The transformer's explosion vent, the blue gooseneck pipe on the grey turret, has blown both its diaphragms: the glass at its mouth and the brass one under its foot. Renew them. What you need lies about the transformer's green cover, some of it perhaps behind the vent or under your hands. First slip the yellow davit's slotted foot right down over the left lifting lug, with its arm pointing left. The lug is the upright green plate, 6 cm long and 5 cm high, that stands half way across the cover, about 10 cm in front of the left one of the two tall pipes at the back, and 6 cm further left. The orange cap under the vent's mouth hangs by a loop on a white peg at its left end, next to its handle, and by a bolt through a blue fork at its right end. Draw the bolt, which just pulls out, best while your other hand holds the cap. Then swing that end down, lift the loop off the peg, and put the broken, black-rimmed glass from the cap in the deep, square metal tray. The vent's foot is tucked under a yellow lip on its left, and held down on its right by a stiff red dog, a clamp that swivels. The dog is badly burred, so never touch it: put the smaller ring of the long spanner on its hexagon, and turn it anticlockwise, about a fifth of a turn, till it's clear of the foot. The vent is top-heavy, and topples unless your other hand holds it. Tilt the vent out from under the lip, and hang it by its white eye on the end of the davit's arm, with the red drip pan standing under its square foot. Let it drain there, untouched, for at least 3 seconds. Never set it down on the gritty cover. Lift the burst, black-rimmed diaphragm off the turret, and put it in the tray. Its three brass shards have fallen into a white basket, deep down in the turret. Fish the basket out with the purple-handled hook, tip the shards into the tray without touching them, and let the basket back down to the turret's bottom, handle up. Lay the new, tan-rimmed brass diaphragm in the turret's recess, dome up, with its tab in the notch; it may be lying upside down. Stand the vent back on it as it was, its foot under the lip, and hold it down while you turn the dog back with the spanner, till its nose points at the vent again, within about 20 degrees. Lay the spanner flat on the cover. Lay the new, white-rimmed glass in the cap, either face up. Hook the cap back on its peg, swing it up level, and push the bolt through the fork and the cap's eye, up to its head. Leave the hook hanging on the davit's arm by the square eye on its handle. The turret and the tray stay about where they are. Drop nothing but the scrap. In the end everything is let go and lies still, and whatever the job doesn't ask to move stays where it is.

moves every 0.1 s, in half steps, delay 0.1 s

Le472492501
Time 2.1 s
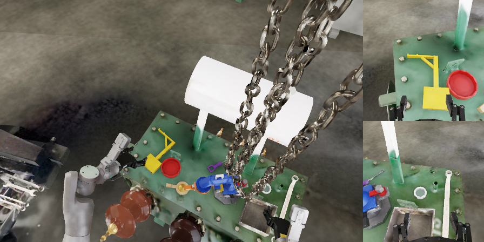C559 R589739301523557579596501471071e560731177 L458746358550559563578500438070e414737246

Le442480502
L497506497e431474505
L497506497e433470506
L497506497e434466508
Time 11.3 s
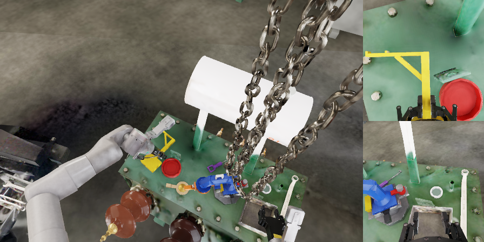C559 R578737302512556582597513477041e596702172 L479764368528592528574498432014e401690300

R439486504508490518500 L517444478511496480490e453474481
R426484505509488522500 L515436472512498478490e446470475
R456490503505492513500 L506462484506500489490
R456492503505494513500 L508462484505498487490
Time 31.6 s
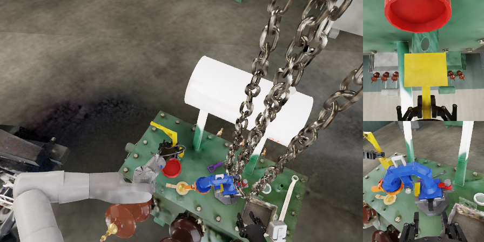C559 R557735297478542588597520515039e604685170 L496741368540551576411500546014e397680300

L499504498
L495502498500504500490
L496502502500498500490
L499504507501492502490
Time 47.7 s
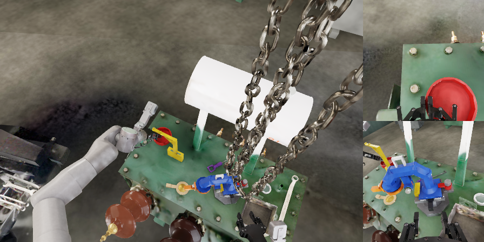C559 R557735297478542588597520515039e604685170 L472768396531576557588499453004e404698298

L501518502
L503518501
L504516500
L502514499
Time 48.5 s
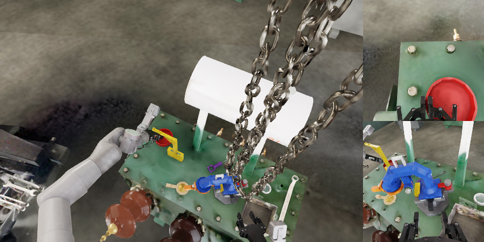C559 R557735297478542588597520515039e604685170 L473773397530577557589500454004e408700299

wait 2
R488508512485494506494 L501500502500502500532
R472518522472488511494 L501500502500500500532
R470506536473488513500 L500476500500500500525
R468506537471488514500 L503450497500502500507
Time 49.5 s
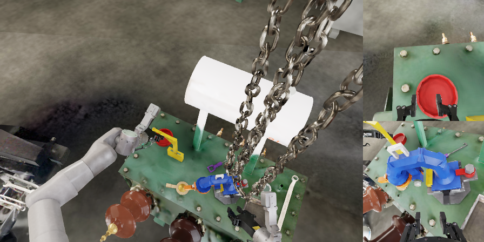C559 R548742303460564565591539517034e603696186 L476763391537574557585499447035e400696296

R476508525480492510500 L520476433505520491500
R478508524480492508500 L520476433503520492500
R478508524480492508500 L519476436506520493500
R476508525480490508500 L522476433506520493500
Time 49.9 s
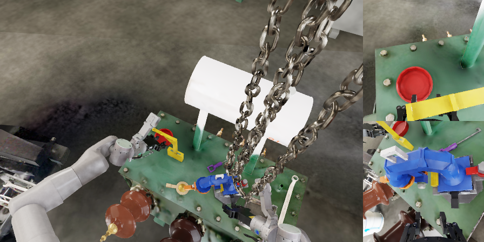C559 R544745307452571552587547516034e601699198 L480758378549569554576496436035e391693291

R477510523480490508500 L519478431505520491500
R477510523480492510500e495480567 L522480433505522491500
R477512523478492509500e496470569 L519482431504522494500e473490477
R484508524479492507500 L522482433504520494500e476490478
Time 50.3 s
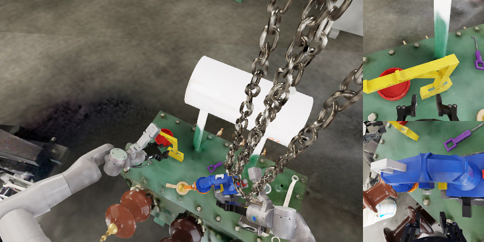C559 R539748310444574537582556513034e598699210 L485752365561563549566495425035e384689287

R489500520491494504500 L523480434504522494500
R495500509 L523482430504524494500
Re514466507 L521484435504522494500
Re518458508 L523488434505524496500
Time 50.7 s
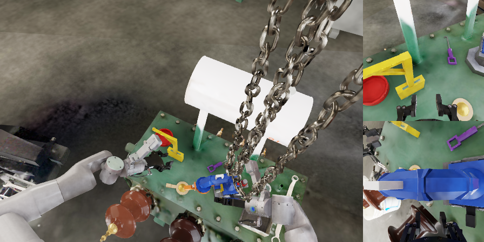C559 R537748313440574530580559511034e597696217 L490748352571558540552495415035e380687283

R507498501 L524488434505526496500
R503496503 L521492441503522497500
L521492441503522497500
Re509476505 L523492441505524496500
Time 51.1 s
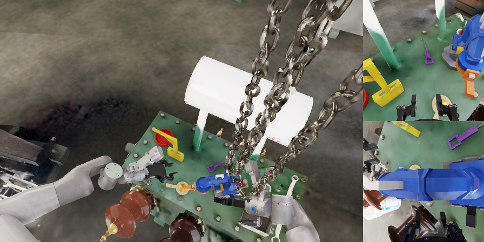C559 R537748313441575530580559512034e599691218 L495745339579554530537497407035e378684282

Re509470507 L521494446504522498500
R504498500 L511500469502512499500
R501496502 L510498476502510499500
L510496472502512499500
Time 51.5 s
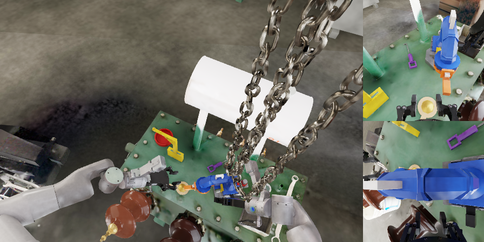C559 R537748313441575530580559512034e601688219 L499744331583552521525499403035e378684281

Re504480505 L512496471501512497500
Re507476506 L511496478501510497500
L508498482500508500500
L506498484
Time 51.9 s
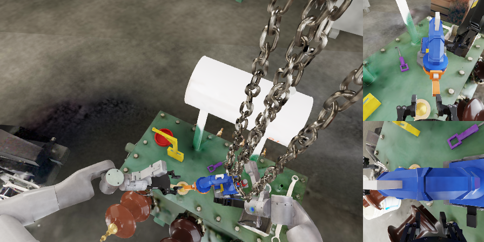C559 R537749313441575530580559511034e601686220 L501743326585551515518500402035e378684281

L505496487502504499500
L505498487502506499500
Re504482505 L504500488500506500500
Re505478507 L504498488500506500500
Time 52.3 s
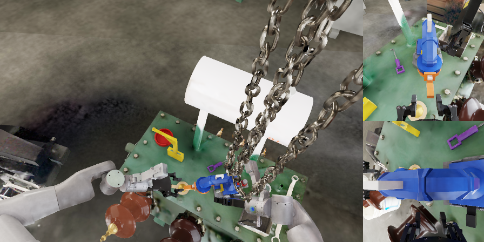C559 R537748313441575530580559511034e601685220 L502742324585551513515500401035e378684281

R504498500 L503498492
L503500497
hold
hold
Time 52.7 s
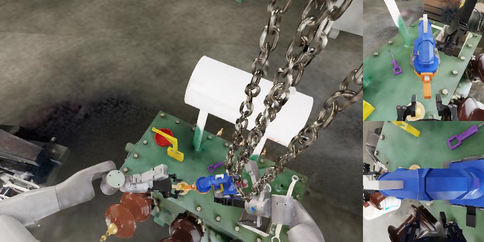C559 R537748313441575530580559512034e602682221 L502742322586550511513501401035e378684282

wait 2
R496500517 L508506499
R495502530 L515512500
R493502531499500498500 L515512500
R495502524 L513510501
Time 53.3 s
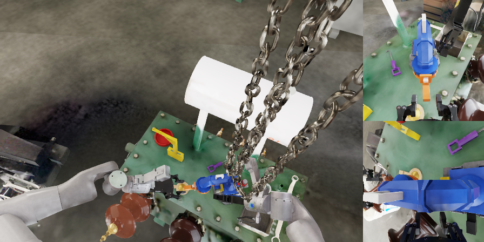C559 R537748317441575530580559511034e601682223 L504744322586550511512501401035e379686282

R496500517 L509508501
R499500509e497484514 L509508501
Re501480508 L510508502
L510506502
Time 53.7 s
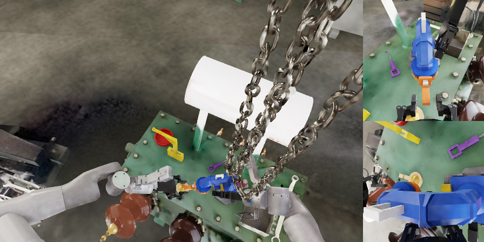C559 R536749319441575530580559511034e599681226 L506745322586550511512501401035e381688283

L510506502
L510506502
L510506502
L505504502
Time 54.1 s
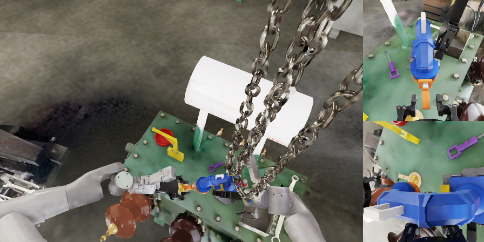C559 R536748319441575530580558511034e599680227 L509746322586550511512500401035e382690284

Re502490504
Re502490504
hold
hold
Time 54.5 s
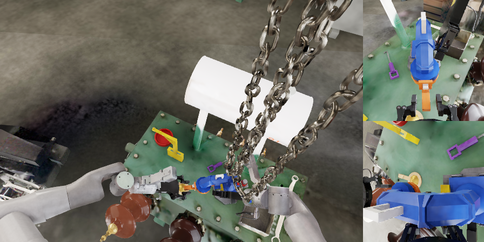C559 R536748319441575530580558511034e599679227 L509747322586550511512500401035e383690285

hold
hold
R500500500500500500466 L498500501500498500465
R500500500500502500466 L498500501500498500465
R500502500500502500478 L498500496500500500477
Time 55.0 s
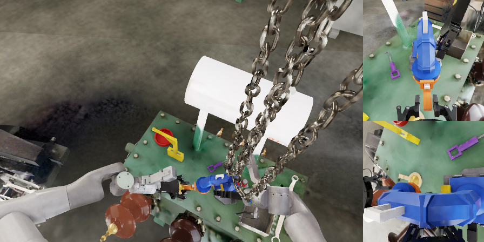C559 R536748319441575530580559511021e599679227 L509747323586550512513501401018e383690285

R502502499500500500481 L499500498500500500486
R502502499500500500481 L499500498500500500486
R502502499500500500481 L499500498500500500486
hold
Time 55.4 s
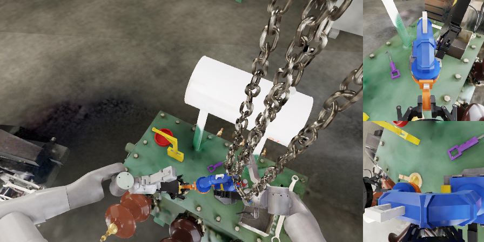C559 R536748320441575530580559511020e600679227 L509747323586550512513501401014e383690285

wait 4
R504502483
R504502468
R505502474
R503500477
R503500477
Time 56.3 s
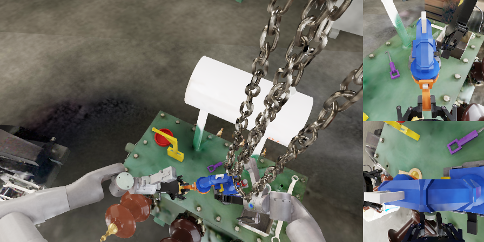C559 R537748315441575530580559511020e601679223 L509747323586550512513501401014e383690284

R503500477
R502502480
R501502482
R502500484
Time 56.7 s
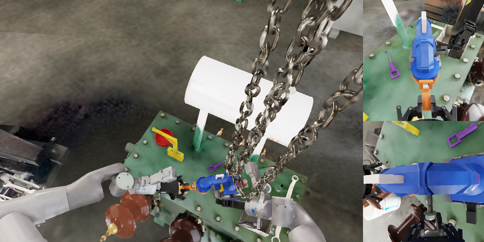C559 R537748311441575530580558511020e603678220 L509747323585550512513501401014e382690284

R502500484e507488491
R500500485e507488491
R501496491
R499494498
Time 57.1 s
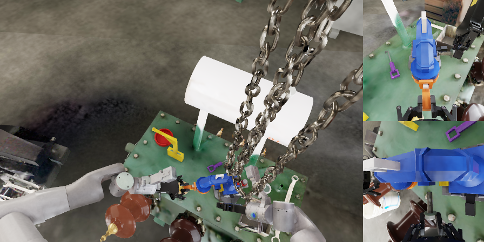C559 R538749308441575530580558511020e604677218 L509747323585550512513501401014e382690284

R497496499
R497496499
hold
hold
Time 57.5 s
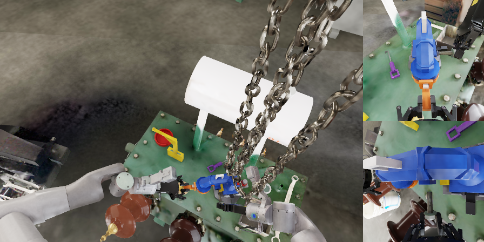C559 R538749308441575530580558511020e605677217 L509747323585550512513501401014e383690284

hold
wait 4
R487506475506508493490 L500498500498500512490
R477512449514518486490 L497494499497500525490
R473512440511512489490 L497494499498500522490
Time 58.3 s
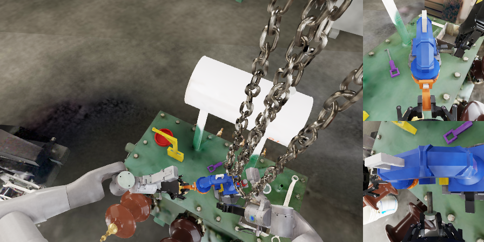C559 R537749306447576537584554509020e605677215 L509746323582556512513501401014e383690285

R467516440506502484490 L497494499497500523490
R462518444508498473490 L497492499494500528490
R459512454506496482490 L500494500498502520490
R460512467501488482490 L500492500498502522490
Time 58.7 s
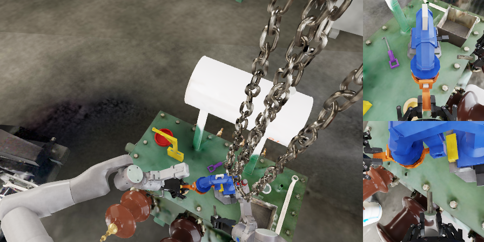C559 R531752296459580543591541509020e607677209 L508745323571569510513500401014e387690290

R463518472499482472490 L497488499497500529490
R450514473497474471490 L490488498499500518490
R453512481495474472490 L484492498
R456512492495474472490 L467504494500500496490
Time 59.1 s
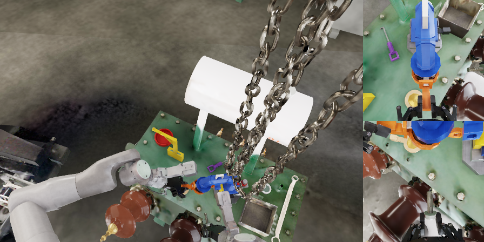C559 R524756290471588538595523520020e604678217 L506743323561579509513501401014e391689293

R455516497497472471490e458512576 L458512492501500491490
R464520513496472474490e453512574 L443530489501500482490
R467524525493474479490 L436540487503500475490
R478516526498482484490 L443544487500500485490
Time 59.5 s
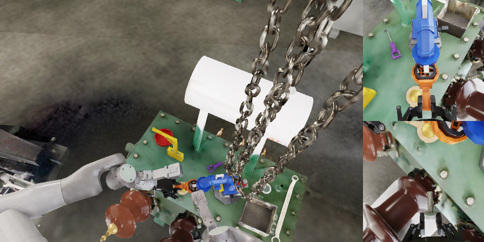C559 R518760290483594529593506537020e596680231 L499745322571570511513502401014e382685286

R488518540498486490490 L469528489
R496526558497486493490 L491510495
R504528572497488493490 L498502496
R501516543498492496490
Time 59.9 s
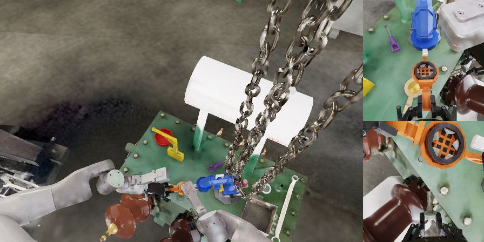C559 R516764299486596526588500547020e589680241 L493749321573567511513501401014e377681281

R502514540499496498490
R504520546497494499490
R507520549497494499490
R505518537e474484526
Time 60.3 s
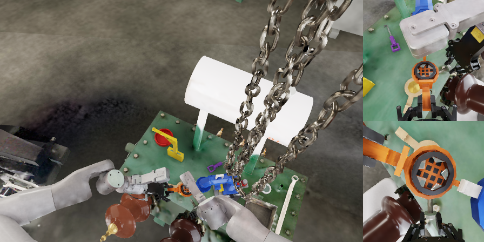C559 R517767309486596524586499551020e584680245 L493749321573567511513501401014e377681281

R503514529497496499490e478478524
R503512523
R501514513
R499518503
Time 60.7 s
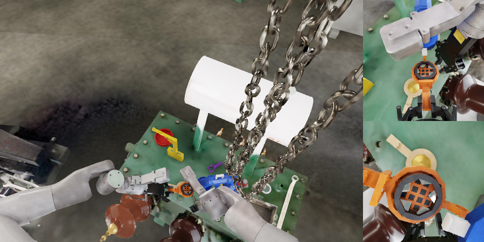C559 R517770314486596523585500553020e580678249 L493749321573567510513501401014e377681281

R498518501
R499516503e490492508
R498514501e491488510
R502510504
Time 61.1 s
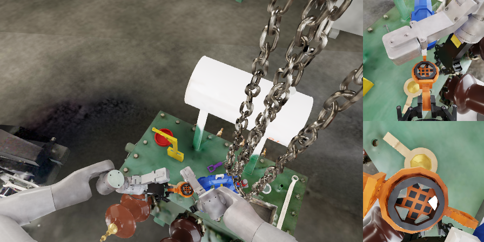C559 R517774314486596522585500553020e579678250 L493749320573567510513501401014e377681281

R500510504
R499506503
R497504499
R497502499
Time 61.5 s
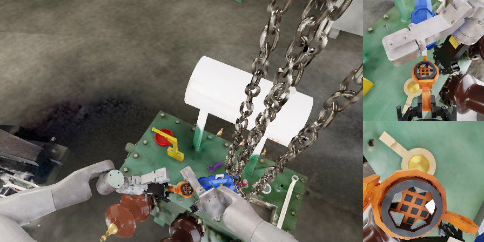C559 R518775315486596523585500553020e578678251 L493749320573567510513501401014e377681281

R497502499
R497502499
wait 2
R497502499500500500540
R497502499500500500540
R500500500500500500536
R503500501500500500516
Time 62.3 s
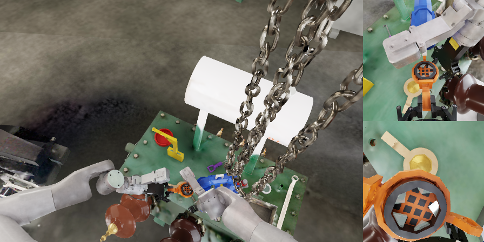C559 R517775315486596522585500553051e578678251 L493749320573567510513501401014e377681281

R503500501
R503498501
R503498501
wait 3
R506470498503500501500
R508440492503498503500
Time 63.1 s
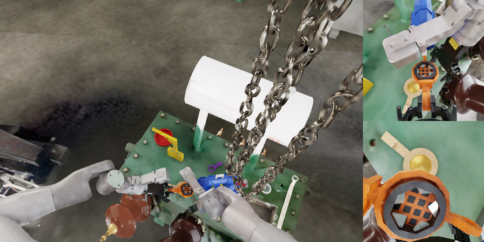C559 R517775314486596522585500553060e579677250 L493749320573567510513501401014e377681281

R507432495
R510440492510496513500
R509446485518492523500
R519452479519490525500
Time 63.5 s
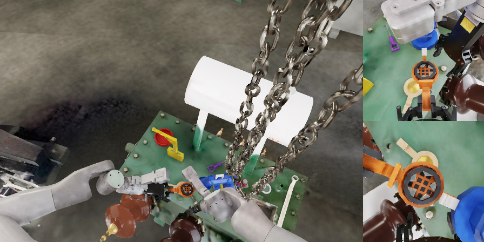C559 R518763312478594527583503556060e586672245 L493749320573567510513501401014e377681281

R517454478519486525500
R517456478518484523500
R519458477517484521500
R517464482515484515500 L519500477499508498490
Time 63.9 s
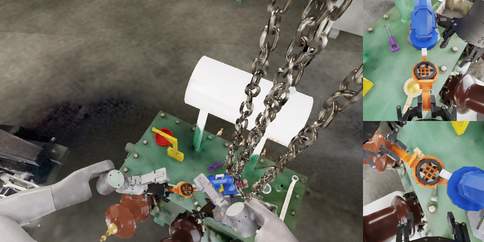C559 R520754308458584535574509566060e598669232 L493749320573567510513501401014e377681281

R515472485511486511500 L539500453500516496490
R510474487509486507500 L549500445500518494490
R508482492506490504500 L534500462500512496490
R506484493506492504500 L526500470499510498490
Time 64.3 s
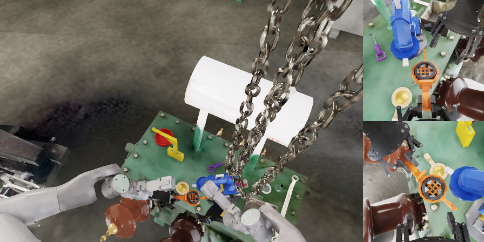C559 R522748305448578536566509575060e603667224 L500749313576565504504501400014e379684283

R506486493506492504500 L525500470499510498490
R506488493506492504500 L525498472501510497490
R505490496503494503500 L521498478501508497490
R503492497503496501500 L517496482501506497490
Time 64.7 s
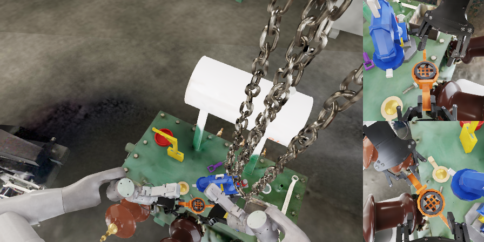C559 R523745303444575536561508579060e604666221 L504750307576565499497501400014e381686284

R502492499503496501500 L514498488
R501494497503496503500 L513498490499504498490
R502494499 L511498491
R503496497503498501500 L508498494502504499490
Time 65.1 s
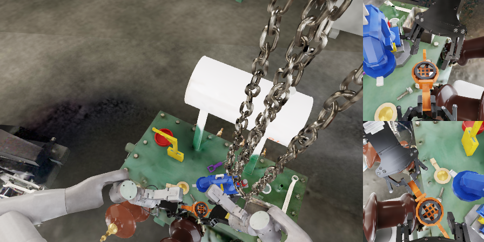C559 R523744303442573536559507580060e605665220 L506750304577564496494501400014e382688285

R500496496 L510498494
R501496497501496502500 L510498492
R500496500 L507498495
R503498503
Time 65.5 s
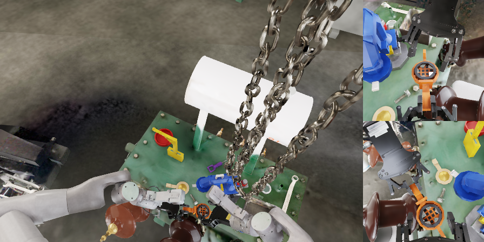C559 R523743302441572535557507582060e605665219 L508750303577564495492502400014e383689286

hold
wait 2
R497510503
R496520506501498497500
R495524504
